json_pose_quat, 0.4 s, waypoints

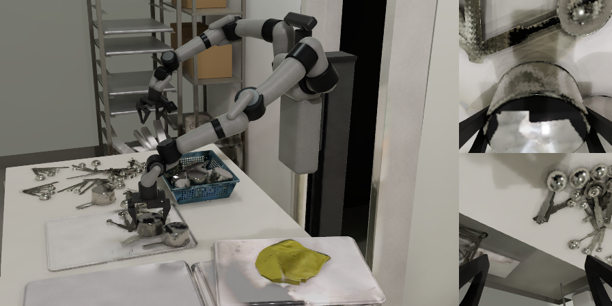R 440 -424 208, 16 -21 -96, 81 58 1, 89. L 580 174 51, -1 0 -100, -99 17 1, 81. Camera 873 1698 840, -32 -88 -34, -94 34 0
{"right": {"position": [0.440, -0.424, 0.208], "rotation": [0.121, 0.454, 0.881, -0.058], "gripper": 0.089}, "left": {"position": [0.580, 0.174, 0.051], "rotation": [0.004, 0.645, -0.764, -0.005], "gripper": 0.081}}

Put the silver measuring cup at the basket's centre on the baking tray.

{"right": {"rotation": [0.122, 0.453, 0.881, -0.059], "gripper": 0.090}, "left": {"position": [0.582, 0.172, 0.040], "rotation": [-0.003, 0.643, -0.766, 0.001], "gripper": 0.040}}
